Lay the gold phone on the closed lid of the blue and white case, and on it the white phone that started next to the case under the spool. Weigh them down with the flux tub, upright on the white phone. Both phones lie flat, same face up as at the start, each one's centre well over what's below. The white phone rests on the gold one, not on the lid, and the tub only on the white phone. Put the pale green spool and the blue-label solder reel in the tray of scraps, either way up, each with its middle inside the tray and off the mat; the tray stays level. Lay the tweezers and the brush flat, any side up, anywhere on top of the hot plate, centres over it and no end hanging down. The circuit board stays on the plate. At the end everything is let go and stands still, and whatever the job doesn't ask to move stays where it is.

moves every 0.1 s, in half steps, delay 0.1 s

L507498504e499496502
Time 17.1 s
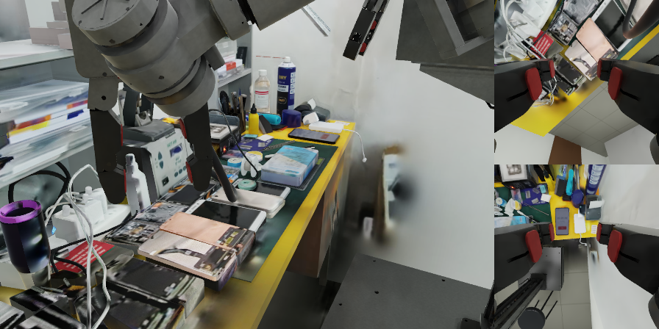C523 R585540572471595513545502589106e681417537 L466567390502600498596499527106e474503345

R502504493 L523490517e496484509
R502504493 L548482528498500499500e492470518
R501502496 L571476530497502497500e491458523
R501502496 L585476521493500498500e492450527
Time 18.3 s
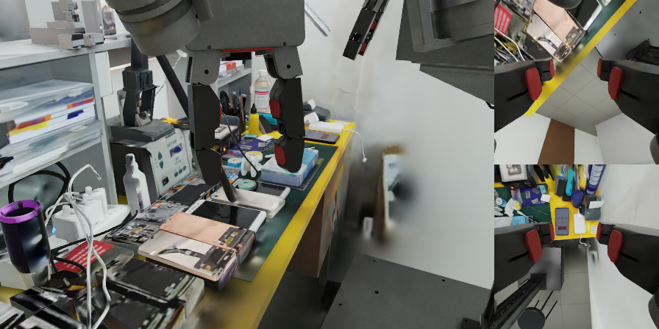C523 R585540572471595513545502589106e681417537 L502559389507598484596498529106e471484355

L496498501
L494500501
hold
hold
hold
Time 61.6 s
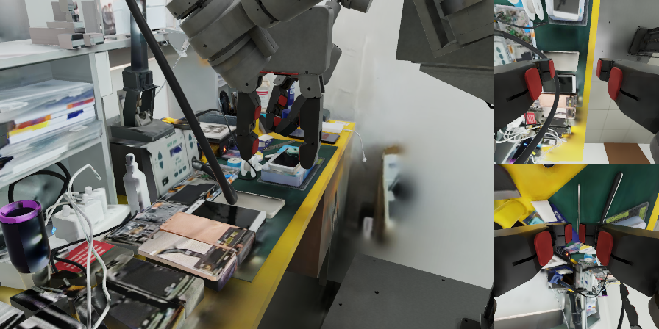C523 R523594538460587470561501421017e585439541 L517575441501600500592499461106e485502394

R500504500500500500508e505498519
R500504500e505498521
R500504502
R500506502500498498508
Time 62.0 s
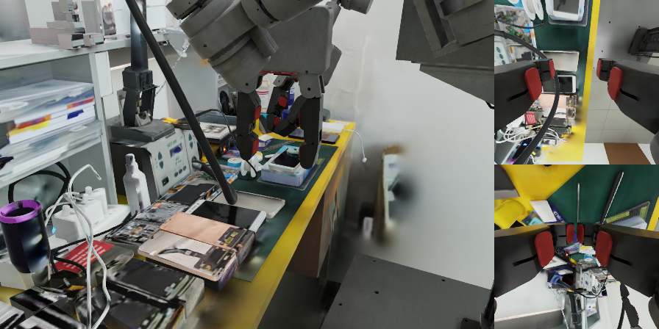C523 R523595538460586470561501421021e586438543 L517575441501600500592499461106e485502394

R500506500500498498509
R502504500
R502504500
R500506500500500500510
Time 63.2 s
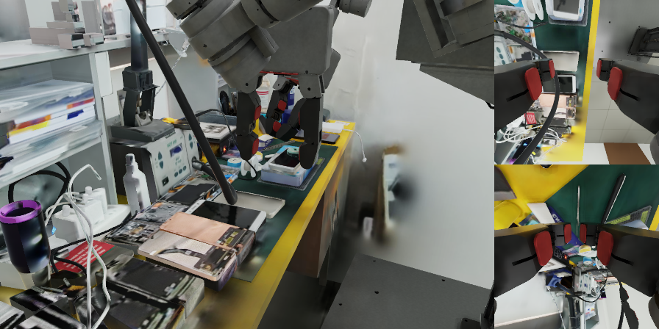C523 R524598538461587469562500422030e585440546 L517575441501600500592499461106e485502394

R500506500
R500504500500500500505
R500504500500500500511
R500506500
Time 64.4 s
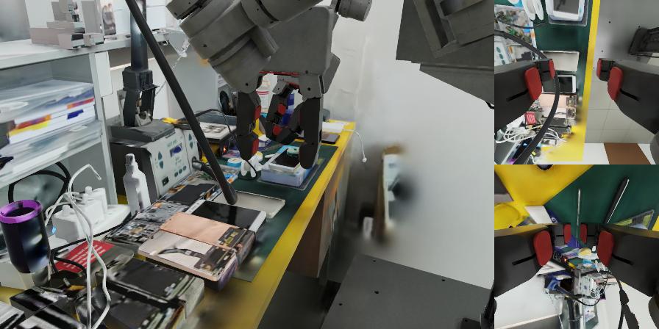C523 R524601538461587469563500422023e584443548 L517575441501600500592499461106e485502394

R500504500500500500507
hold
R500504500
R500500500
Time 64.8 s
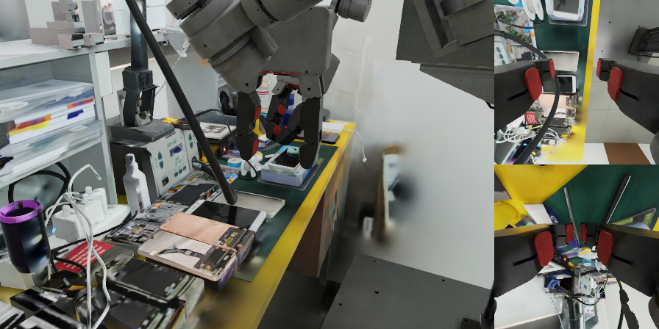C523 R523601538460586468563500422025e583443548 L517575441501600500592499461106e485502394

R500500500
hold
hold
R500502500500500500495
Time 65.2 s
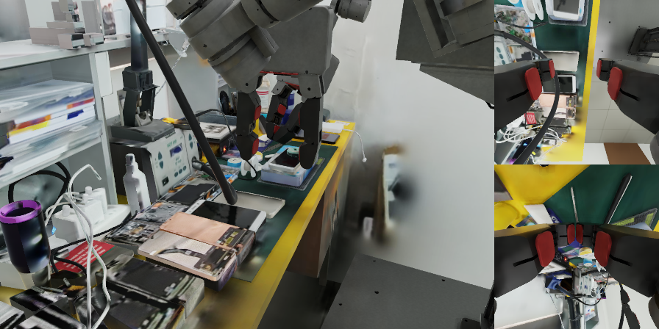C523 R522601538460586469562500422019e583443548 L517575441501600500592499461106e485502394

R500504500500500500486
R500508500500500500492
R500512498500500500495
R500512498
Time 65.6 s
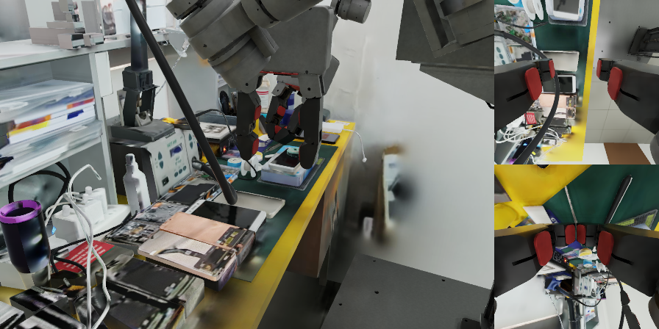C523 R523602538461586468563500422003e583444548 L517575441501600500592499461106e485502394

R498508500
R498506500
R498506499
R500492500
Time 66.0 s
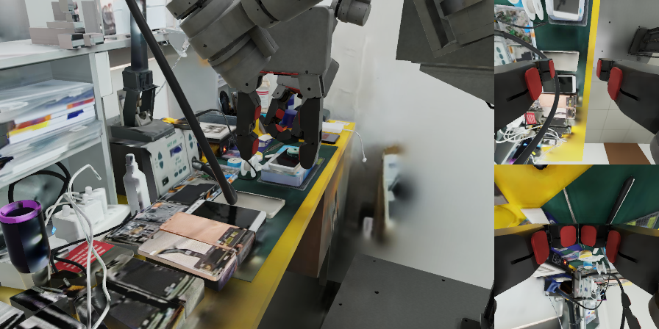C523 R523604538461586468562500422001e582445549 L517575441501600500592499461106e485502394

R500480500
R487454507
R478432518
R472420521
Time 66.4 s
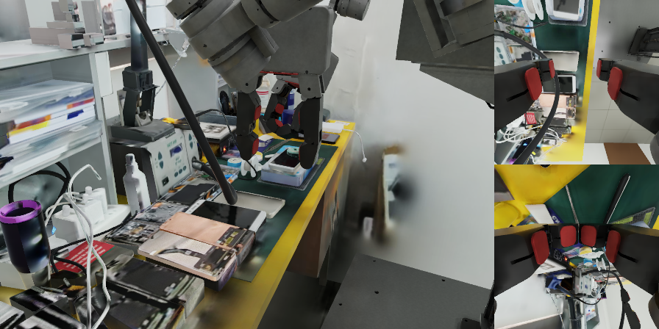C523 R522598539461586469562500422001e585441547 L517575441501600500592499461106e485502394

R469414524
R482448512
R497486503
hold
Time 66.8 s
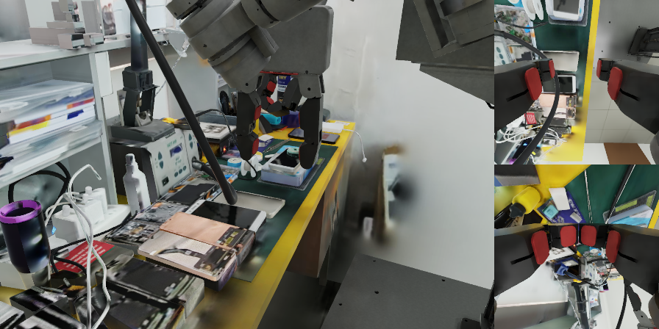C523 R516584543460586469562501422001e589435544 L517575441501600500592499461106e485502394

hold
hold
R501502498502498500522
R501504498502498500522
R501504498500498500520
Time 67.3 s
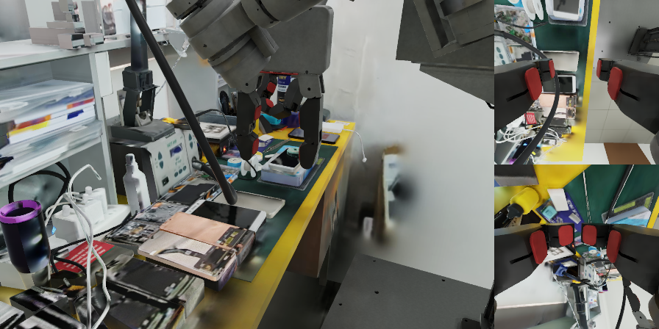C523 R517584542461586469563501422015e589435544 L517575441501600500592499461106e485502394

R502504500500498500495
R502504500502496500500
R502504500
R501502498
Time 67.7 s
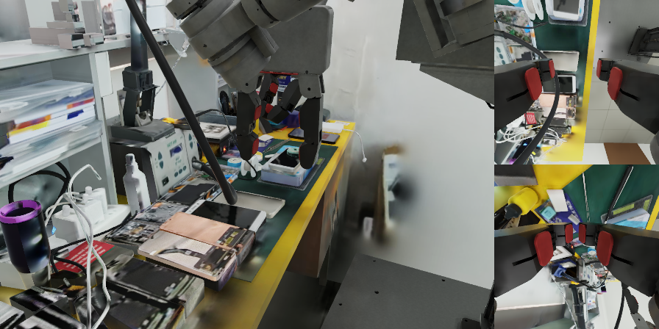C523 R517585542461587469564501423016e589435544 L517575441501600500592499461106e485502394

R503504497500496500509
R502504500500496500509
R502504500502498500500
R501504498501496498500
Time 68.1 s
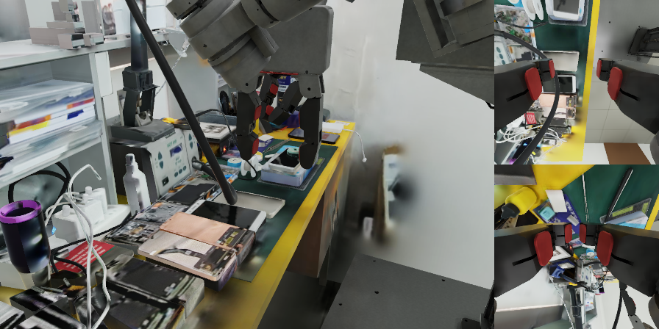C523 R518586542462587468566501425022e588436544 L517575441501600500592499461106e485502394

R501502498
R503504497500498500512e502500510
R503504497500496500500e503500512
R504504499
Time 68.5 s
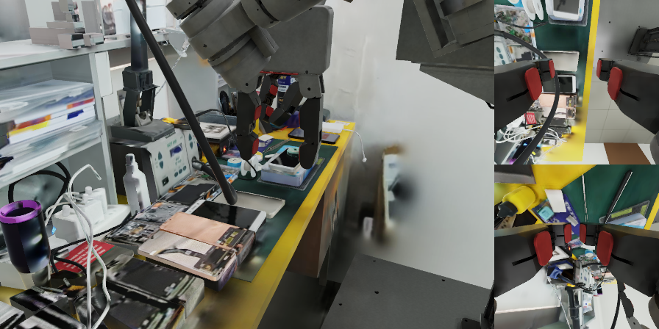C523 R518587541464588468568501427025e588436544 L517575441501600500592499461106e485502394

R502504500
R501502498502498500506
R501502498502496500510
R502504500
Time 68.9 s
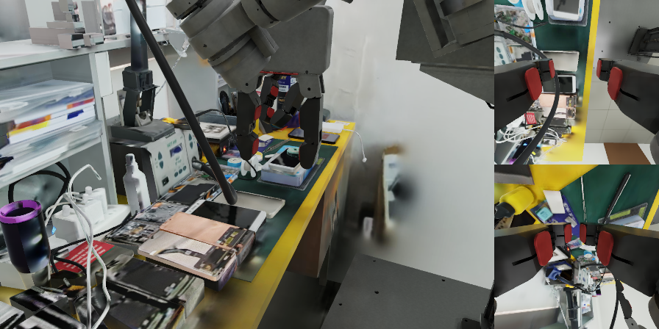C523 R519588541465588468569501427027e588437545 L517575441501600500592499461106e485502394

R502504500500498500500
R501504498500496500500
R501504498501496498509
R501504498501496498508
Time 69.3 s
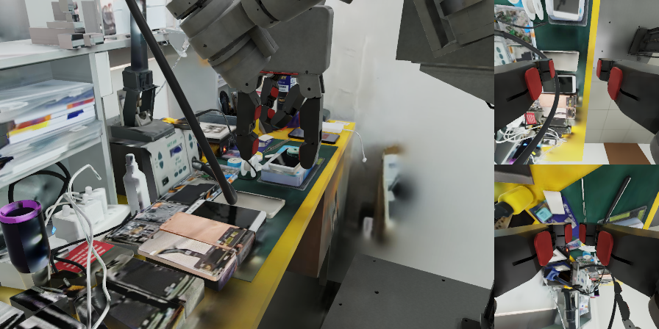C523 R519588541466588468570501429026e587437545 L517575441501600500592499461106e485502394

R503504497
R503504497
R502504500500498500506
R502504500500496500511
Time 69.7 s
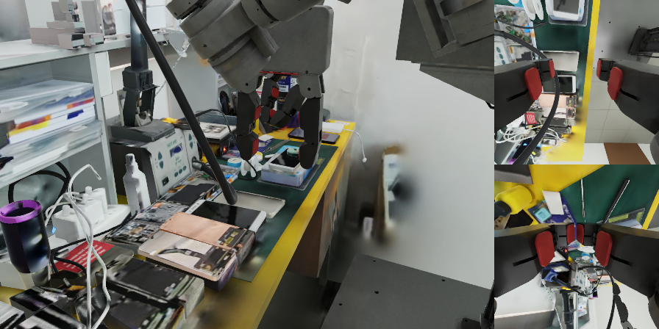C523 R520589541467589467572501430020e587438545 L517575441501600500592499461106e485502394

R503504497
R503504497502496500500
R502504500
R502504500500498500505e502500508
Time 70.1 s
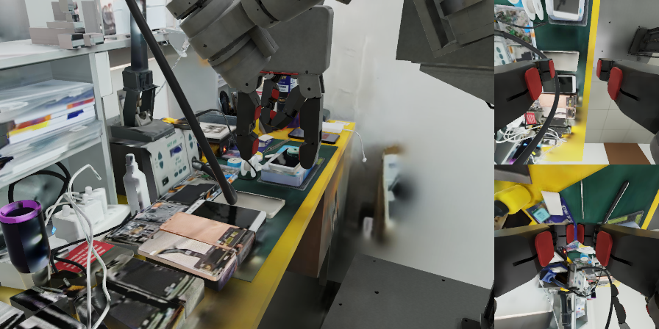C523 R520590540468589467573501432012e586438545 L517575441501600500592499461106e485502394

R501504498500496500511
R503504497
R504502499501498498500
R501502498
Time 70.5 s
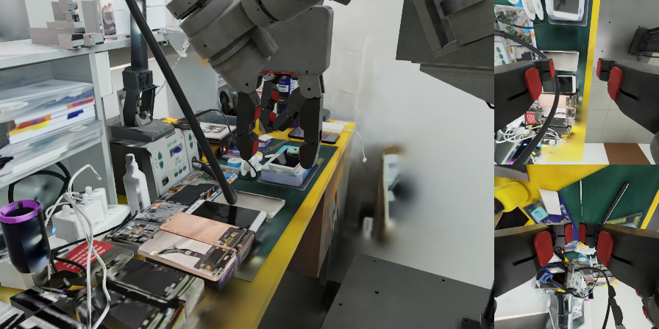C523 R521591540469589467575501434018e586439545 L517575441501600500592499461106e485502394

R502504500500496500507
R501504498500496500510
R503504497
R504504499502498500500
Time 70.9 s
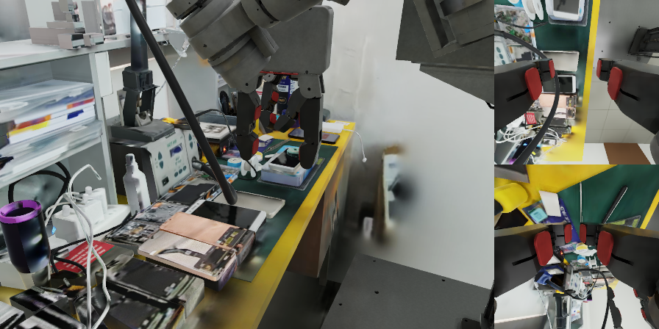C523 R521592540470590467576501435026e586439545 L517575441501600500592499461106e485502394

R500504500502496500500
R502504500500496500506
R503504497500496500511e502500510
R501504498
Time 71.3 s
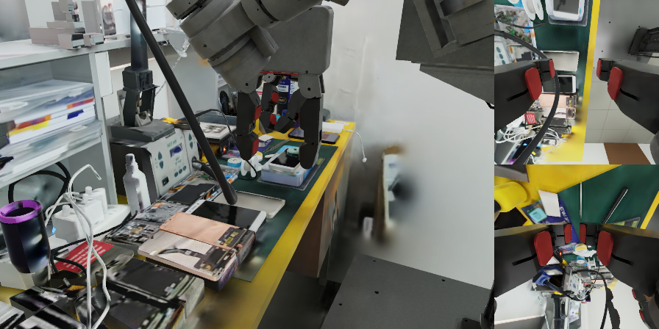C523 R522592539471590467578501437027e585440545 L517575441501600500592499461106e485502394

R502504500501498498500
R502504500
R502504500500496500508
R503504497500496500509
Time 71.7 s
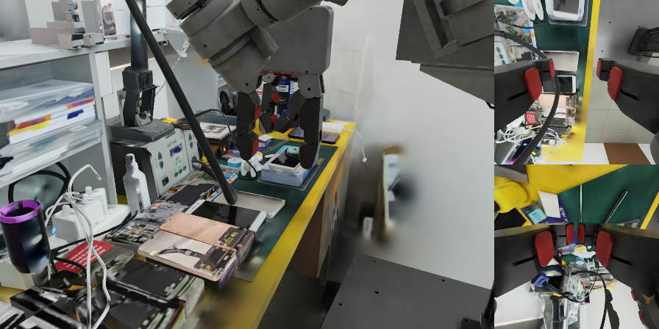C523 R522593540472590467578501438022e585440546 L517575441501600500592499461106e485502394

R503504497
R502504500502496500500
R502502500
R503502497500498500507
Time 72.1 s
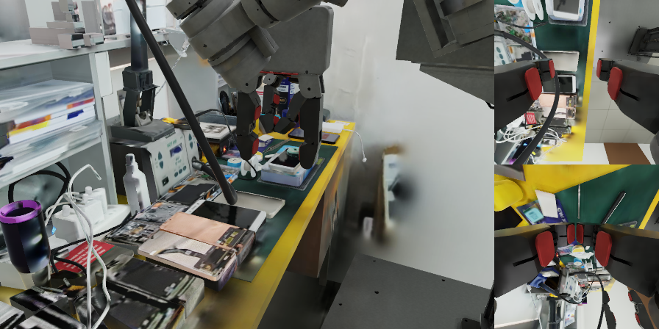C523 R523594539474590467580501440015e585441546 L517575441501600500592499461106e485502394

R501504498500498500508
R500504500
R500504500
R500504500
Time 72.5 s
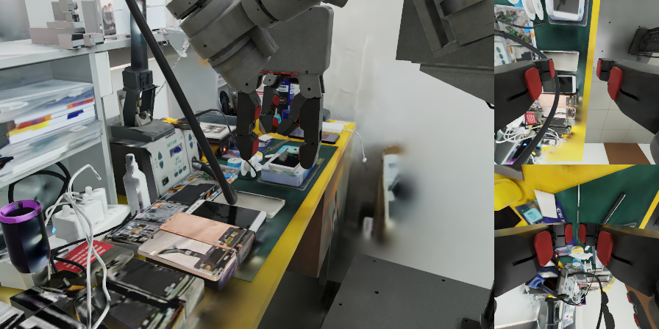C523 R523595539474591467581501441018e584441546 L517575441501600500592499461106e485502394

R500506500500500500507
R500506500500500500512
R500504500e502500510
R500504500e503498512
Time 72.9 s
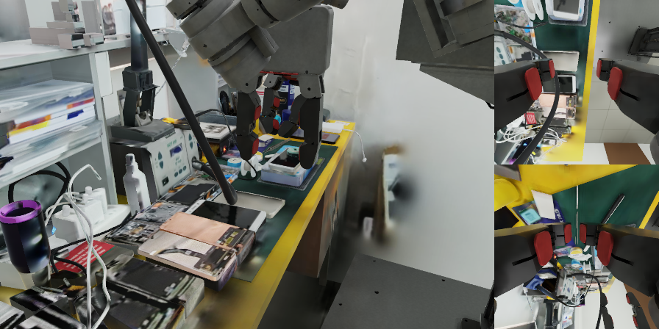C523 R524596538475591466581501441022e584442546 L517575441501600500592499461106e485502394

R500504500
R500504500500500500508
R502504500
R502506500
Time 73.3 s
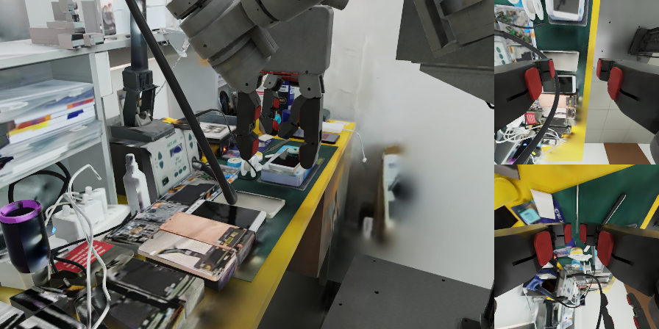C523 R523597538474591466581501441025e584442547 L517575441501600500592499461106e485502394

R500506500
R500504500500500500506
R500504500500500500510
R500504500
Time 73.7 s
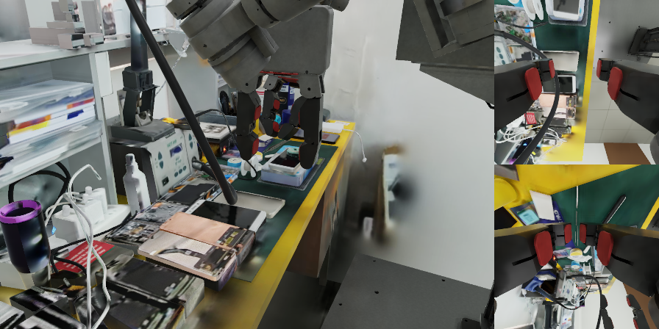C523 R524598538475591467581501442026e584442547 L517575441501600500592499461106e485502394

R500506498
R500504500
R500504500500500500511
R500504500
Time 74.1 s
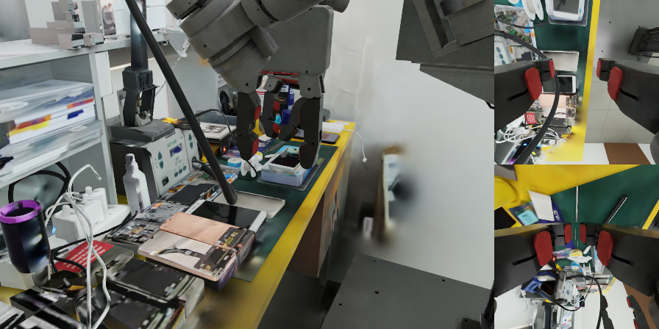C523 R524599538475591467581501441027e584443548 L517575441501600500592499461106e485502394

R500504500
R500504500
R500504500500500500507
R500506500500500500508
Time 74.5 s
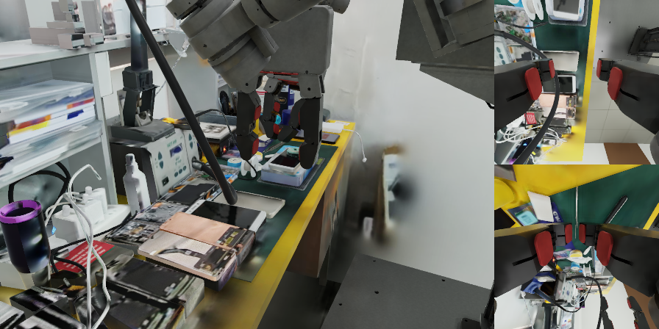C523 R524600538475591467581501441026e583443548 L517575441501600500592499461106e485502394

R500506500
R500504500
R500504500
R500504500500500500511
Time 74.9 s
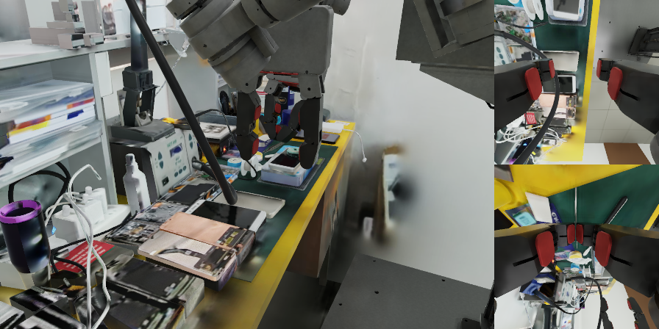C523 R524601538475591467581501441017e583444548 L517575441501600500592499461106e485502394

R500502500500500500509
R498502500
R498502500
R500502500500500500506
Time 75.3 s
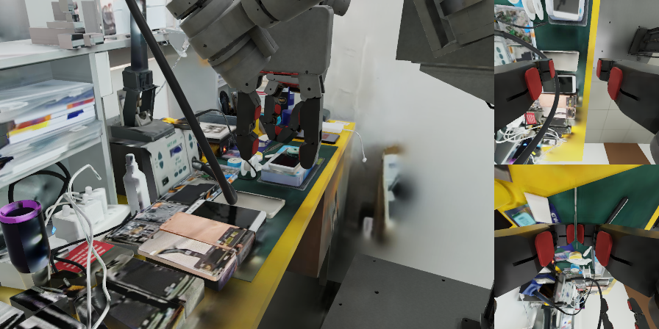C523 R524601538475591466581501441015e583444549 L517575441501600500592499461106e485502394

R500504500500500500509
hold
R500502500
R500502500
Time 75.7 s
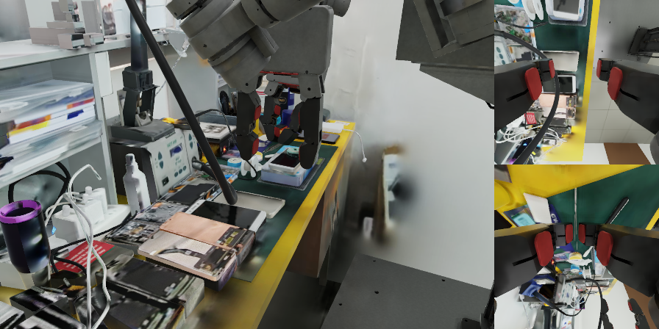C523 R524602538475591467581501441016e582445549 L517575441501600500592499461106e485502394

R500502500500500500508
R500504498500500500509
hold
R500502500
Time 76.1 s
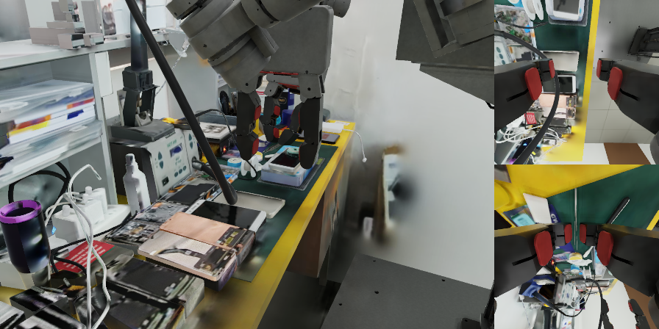C523 R524603538475591467581501441024e582445549 L517575441501600500592499461106e485502394

R500504502
R500504500500500500508
hold
R498500500
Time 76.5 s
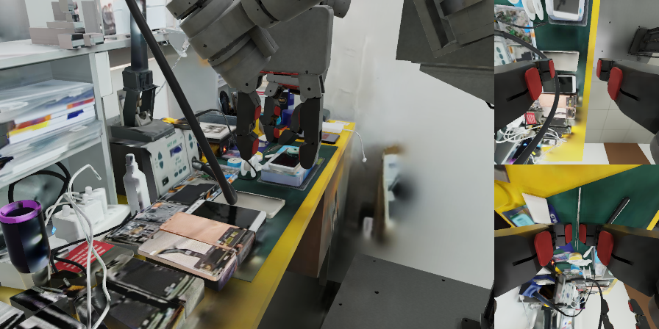C523 R524603538475591466581500441017e582445549 L517575441501600500592499461106e485502394

R500500500500500500509
hold
hold
R502498500
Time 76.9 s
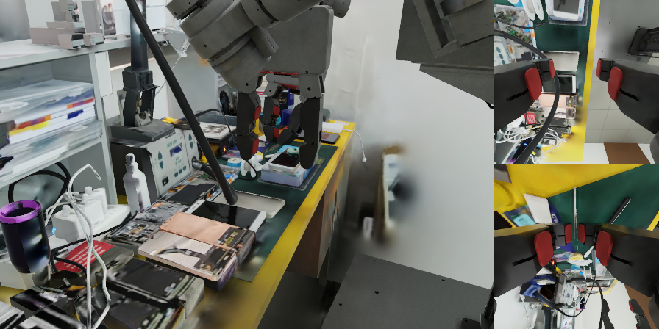C523 R524603538475591466581501441024e582445549 L517575441501600500592499461106e485502394

R502496500
hold
R502500500500500500511
hold
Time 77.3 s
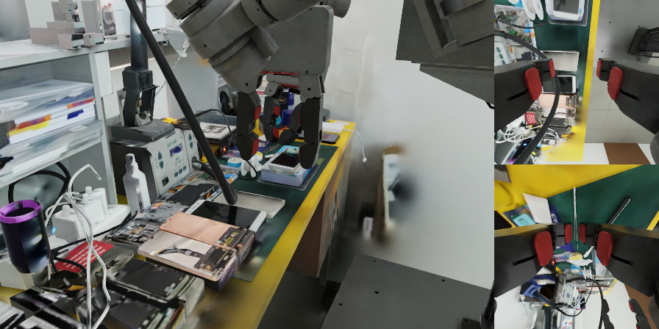C523 R524603538475591466581501441026e582445549 L517575441501600500592499461106e485502394

hold
hold
R500500500500500500508
R500500500500500500510
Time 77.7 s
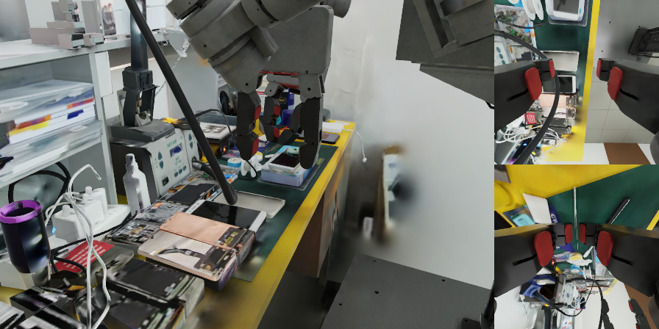C523 R524603538475591466581501441025e582445549 L517575441501600500592499461106e485502394

hold
hold
R500500500500500500507
R500500500500500500509
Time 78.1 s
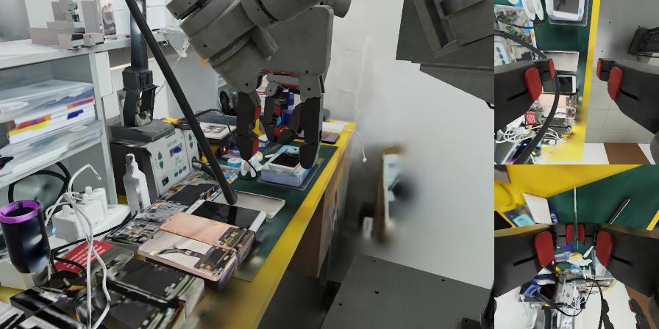C523 R524602538475591466581501441022e582445549 L517575441501600500592499461106e485502394

hold
hold
hold
R500500500500500500512
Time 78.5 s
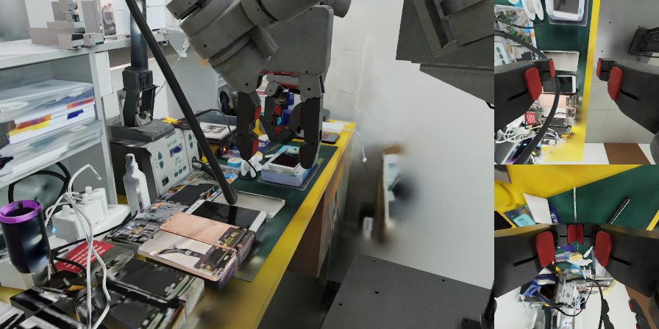C523 R524602538475591466581501441018e582445549 L517575441501600500592499461106e485502394

hold
hold
hold
R500500500500500500508
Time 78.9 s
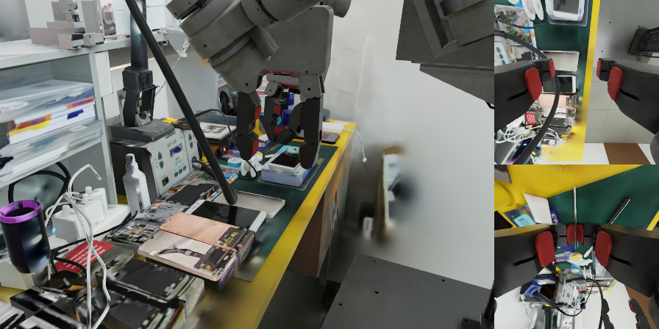C523 R524602538474591466581501441017e582445549 L517575441501600500592499461106e485502394

R500500500500500500510
hold
hold
hold
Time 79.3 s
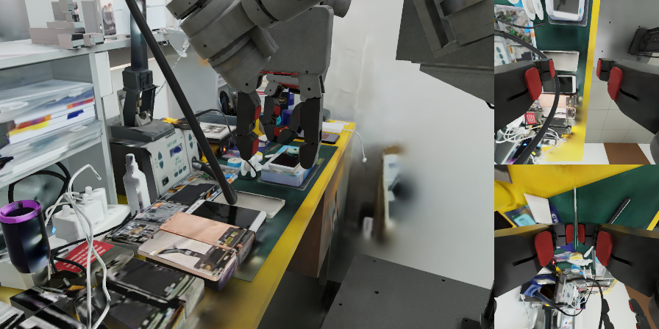C523 R524602538474591467581501441014e583445549 L517575441501600500592499461106e485502394

R500500500500500500511
hold
hold
hold
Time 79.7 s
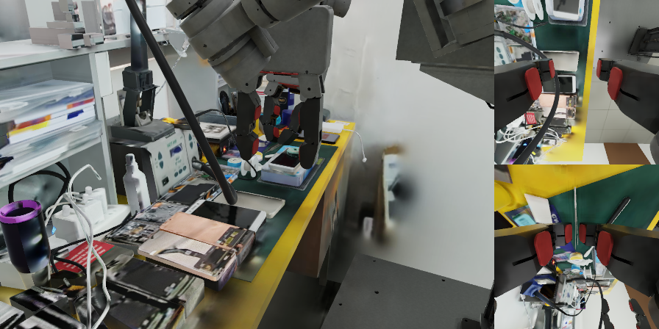C523 R524602538474591467581501441019e583445549 L517575441501600500592499461106e485502394

R500500500500500500506
R500500500500500500510
hold
hold
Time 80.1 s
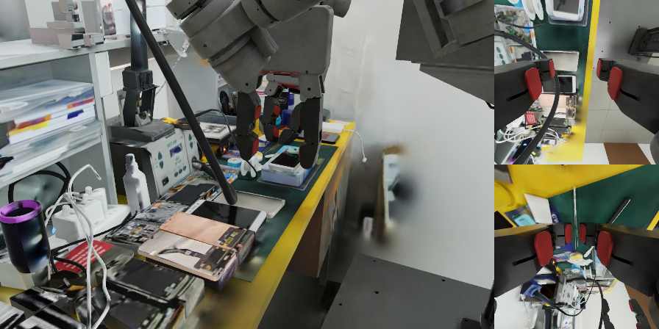C523 R524602538474591467581501441025e583445549 L517575441501600500592499461106e485502394

hold
hold
R500498500500500500511
R500500500500500500509
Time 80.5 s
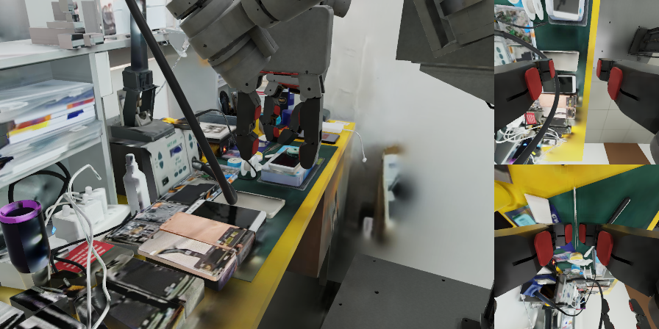C523 R524602538474591467581501441025e583445549 L517575441501600500592499461106e485502394

hold
hold
hold
R500500500500500500512
